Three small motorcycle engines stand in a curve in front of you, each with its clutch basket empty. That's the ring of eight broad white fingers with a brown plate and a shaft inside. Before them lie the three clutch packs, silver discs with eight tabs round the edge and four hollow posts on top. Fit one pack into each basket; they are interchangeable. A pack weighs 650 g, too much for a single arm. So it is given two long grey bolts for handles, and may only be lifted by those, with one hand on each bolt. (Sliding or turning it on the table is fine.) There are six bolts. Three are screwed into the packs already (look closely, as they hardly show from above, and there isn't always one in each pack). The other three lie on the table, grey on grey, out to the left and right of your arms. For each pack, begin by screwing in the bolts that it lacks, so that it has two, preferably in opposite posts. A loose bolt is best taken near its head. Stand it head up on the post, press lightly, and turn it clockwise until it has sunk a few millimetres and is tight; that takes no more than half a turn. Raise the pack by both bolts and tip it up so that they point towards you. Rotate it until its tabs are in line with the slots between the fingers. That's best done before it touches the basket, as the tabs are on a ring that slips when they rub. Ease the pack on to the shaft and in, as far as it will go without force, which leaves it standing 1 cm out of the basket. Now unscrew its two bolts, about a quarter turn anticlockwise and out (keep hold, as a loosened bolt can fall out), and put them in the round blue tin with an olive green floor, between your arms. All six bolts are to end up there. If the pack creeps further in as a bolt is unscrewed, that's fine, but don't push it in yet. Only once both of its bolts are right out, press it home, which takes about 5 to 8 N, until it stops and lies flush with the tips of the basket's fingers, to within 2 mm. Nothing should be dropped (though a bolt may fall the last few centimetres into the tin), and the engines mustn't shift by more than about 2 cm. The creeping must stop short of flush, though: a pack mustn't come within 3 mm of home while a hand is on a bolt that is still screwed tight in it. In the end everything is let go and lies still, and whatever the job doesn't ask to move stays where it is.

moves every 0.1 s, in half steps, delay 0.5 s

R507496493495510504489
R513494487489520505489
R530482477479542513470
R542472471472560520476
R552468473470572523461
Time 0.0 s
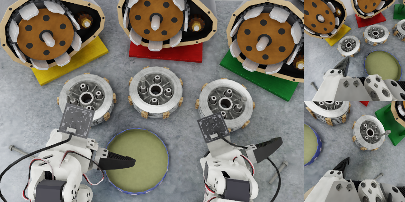C565 R534634290507583555593474527113 L473618295507564577596517478113

R559470475469578527474
R565482476470580530462
R568492479471580531474
R571510474473580532470
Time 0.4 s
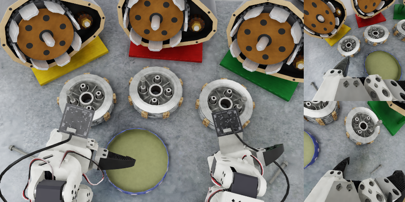C565 R540630285513590542599484504084 L473618295507564577596517478113

R576520470475582534483
R544516479485548521490
R513506495495512507500
hold
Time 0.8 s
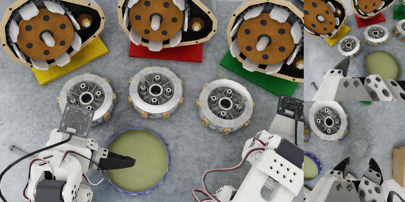C565 R552626280509599514587499450039 L473618295507564577596517478113

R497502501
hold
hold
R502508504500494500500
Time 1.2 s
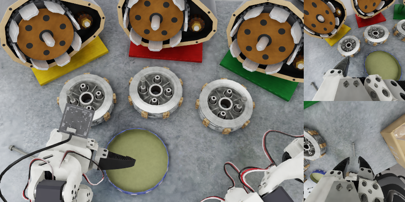C565 R562628276497600503563504422022 L473618295507564577596517478113

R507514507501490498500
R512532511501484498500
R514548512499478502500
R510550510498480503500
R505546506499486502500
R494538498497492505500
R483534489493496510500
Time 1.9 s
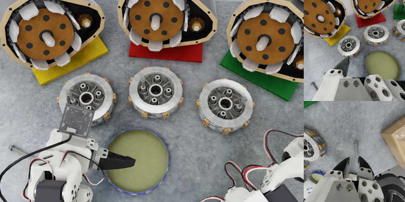C565 R563630277498600503564504424022 L473618295507564577596517478113

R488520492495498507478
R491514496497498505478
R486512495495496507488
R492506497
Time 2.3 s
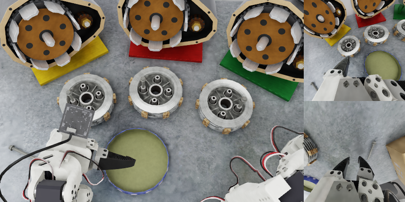C565 R565640279496600502572504431022 L473618295507564577596517478113

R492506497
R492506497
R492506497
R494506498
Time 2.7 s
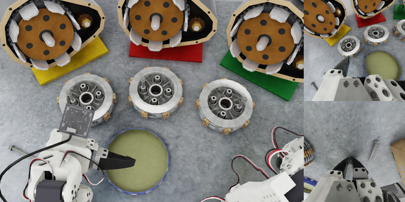C565 R565641278496600502572504430000 L473618295507564577596517478113

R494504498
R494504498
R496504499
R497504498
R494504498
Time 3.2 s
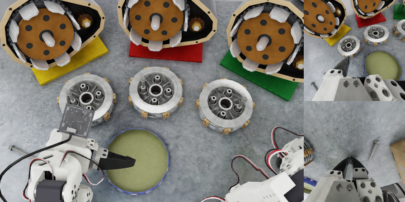C565 R565641278496600502572504431000 L473618295507564577596517478113

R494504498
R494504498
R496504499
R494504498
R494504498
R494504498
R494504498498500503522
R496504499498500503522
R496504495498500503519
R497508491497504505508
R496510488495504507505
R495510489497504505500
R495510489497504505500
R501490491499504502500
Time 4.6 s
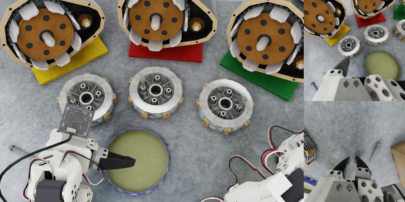C565 R565640280498600503575503434017 L473618295507564577596517478113

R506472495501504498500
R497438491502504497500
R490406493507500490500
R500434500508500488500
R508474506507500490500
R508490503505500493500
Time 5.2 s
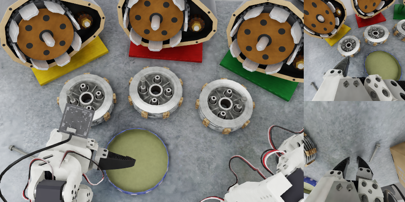C565 R564640278494600500574505433021 L473618295507564577596517478113

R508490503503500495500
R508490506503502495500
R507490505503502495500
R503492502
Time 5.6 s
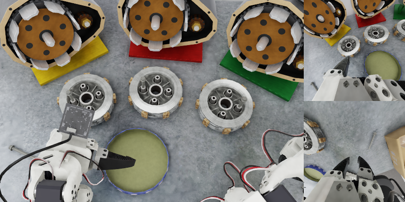C565 R561629276496600501574504433022 L473618295507564577596517478113

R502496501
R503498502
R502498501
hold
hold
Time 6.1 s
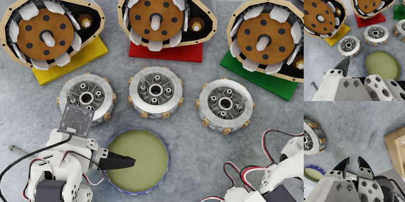C565 R562629276496600502574504433022 L473618295507564577596517478113

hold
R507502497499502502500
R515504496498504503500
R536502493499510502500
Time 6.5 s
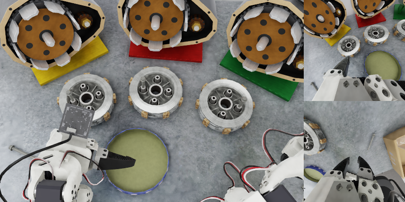C565 R562628277497600502574504433022 L473618295507564577596517478113

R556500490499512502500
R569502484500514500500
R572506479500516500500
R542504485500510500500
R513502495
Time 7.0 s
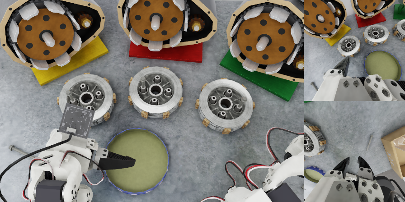C565 R566628277497600503572504431022 L473618295507564577596517478113

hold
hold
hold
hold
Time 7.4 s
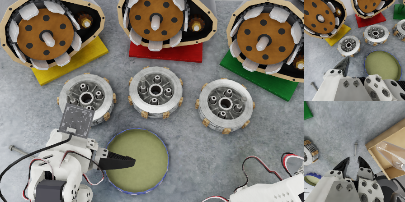C565 R578628274498600503565504424022 L473618295507564577596517478113

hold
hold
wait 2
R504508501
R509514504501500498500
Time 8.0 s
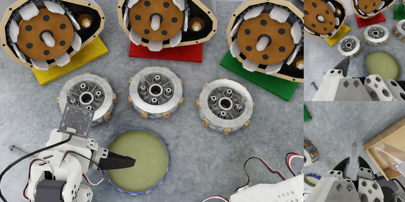C565 R578628274498600503566504425022 L473618295507564577596517478113

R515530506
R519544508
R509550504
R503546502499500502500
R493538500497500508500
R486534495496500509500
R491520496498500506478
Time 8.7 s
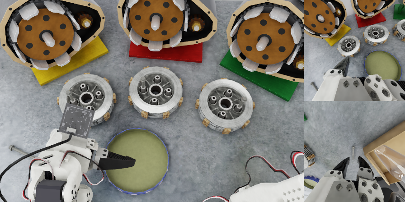C565 R580634274497600503566504425022 L473618295507564577596517478113

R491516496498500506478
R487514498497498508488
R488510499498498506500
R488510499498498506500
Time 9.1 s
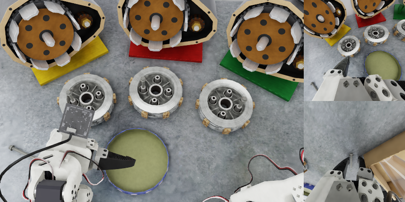C565 R582640275498600503566504425022 L473618295507564577596517478113

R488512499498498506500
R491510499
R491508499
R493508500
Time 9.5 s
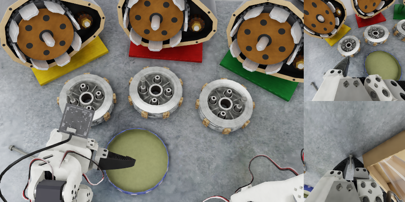C565 R582641275498600503565504424005 L473618295507564577596517478113

R493508500
R493506500
R493506500
R494506498
R494506498
R496506499
R493506500
R493504500
R496506499
R496506499
R494506498
R497492501500500500496
R502480501501500498496
R497460512502496494496
R491442523504494491496
R484432555514482473496
R477430579522472461496
R449440589529466461496
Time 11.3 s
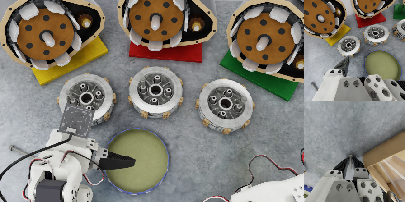C565 R582641275498600503565504424004 L473618295507564577596517478113

R434446590536462462496
R417454579539458468496
R412458573542458473496
R407460569548456479496
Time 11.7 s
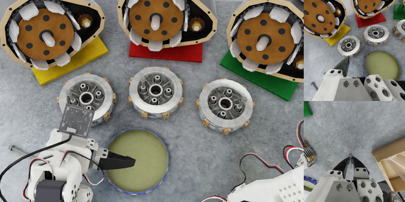C565 R575634282500600504575503434004 L473618295507564577596517478113

R402460566549456485496
R393456558551456493496
R386452553553454500496
R381450535553452507496
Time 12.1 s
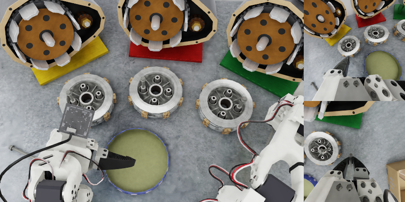C565 R557627300516594531593496464004 L473618295507564577596517478113

R374452518550452512496
R426462512534472511496
R480472508517494507496
R502476508511504505496
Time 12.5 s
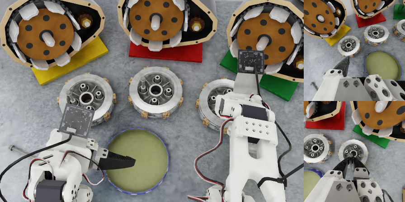C565 R534623311504580560600497497004 L473618295507564577596517478113

R502474508511504505496
R502474508511504505496
R500474510511504505496
R503484507508502503496
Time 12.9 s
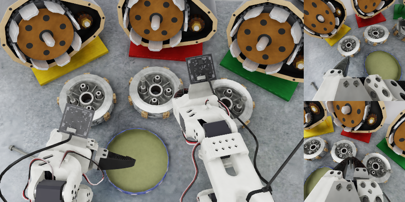C565 R518620313486568572598499520004 L473618295507564577596517478113

R502488504506502502496
R501492503
R501496503
R501496503
hold
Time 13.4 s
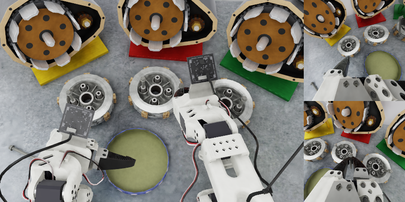C565 R518619313486567573598500519004 L473618295507564577596517478113

hold
hold
R495506507503498499496
R494512513504498501496
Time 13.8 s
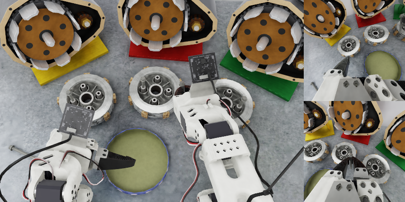C565 R518618314485565574598500519004 L473618295507564577596517478113

R486516527517496504496
R477514540530494506496
R476520532530492506496
R476520525530492506496
R482524512521494505496
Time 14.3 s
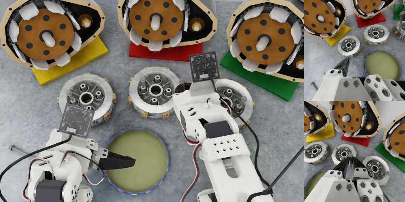C565 R518617316485562577598500519004 L473618295507564577596517478113

R487528501511496502496
R493528495
R496526495
R497522493496498499508
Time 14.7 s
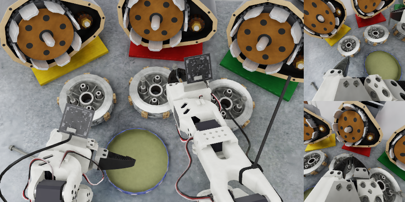C565 R514617325480538590598500522004 L473618295507564577596517478113

R498516492
R502508489500500500500
R505502489
R505512486
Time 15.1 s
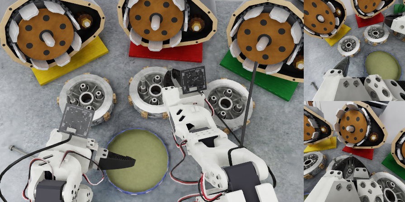C565 R513621325478533592597500523004 L473618295507564577596517478113

R503524485494500498500
R501522491494500498523
R499520494494500498523
R495510497498498499517
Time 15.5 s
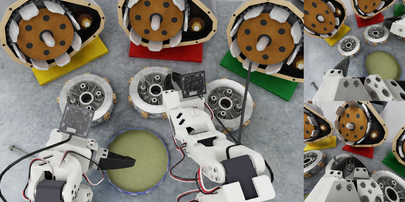C565 R513623325478532592597500523005 L473618295507564577596517478113

R492500497
R490496493498496499500
R488492489497494498500
R490474486497492493500
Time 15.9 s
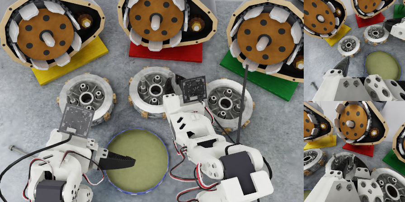C565 R513625323478533592597500523023 L473618295507564577596517478113

R494458484498492489500
R493456493503484468500
R493462500506476446500
R489482512501464421500
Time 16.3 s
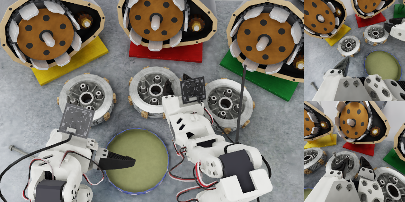C565 R512624323477533591597500525028 L473618295507564577596517478113

R487496523499454405500
R485504526497446401500
R484506523498442404500
R486504520497438408500
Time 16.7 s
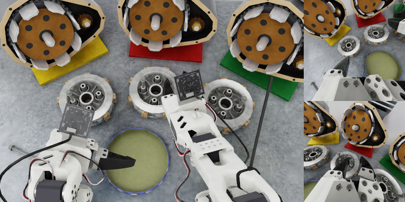C565 R512617321476541588592481533028 L473618295507564577596517478113

R491506516496436410500
R492506512497430413500
R490506508494426416500
R489506505492422419500
